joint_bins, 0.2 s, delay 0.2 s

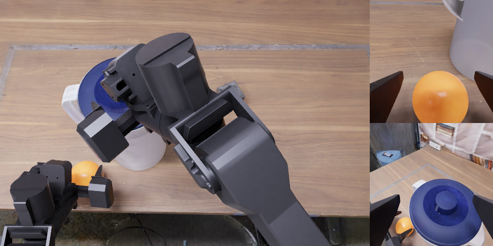R joints 37 110 125 -46 -7 -3, 414 94 362, 60 61 -51, 71 -71 -1, 86. L joints 0 84 29 21 7 0, 381 227 78, 82 -12 -55, -11 -99 7, 86. Camera 152 1 794, 43 0 -90, 0 -100 0

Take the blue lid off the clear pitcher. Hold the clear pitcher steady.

128 128 128 128 128 128 255 128 128 129 126 127 127 255
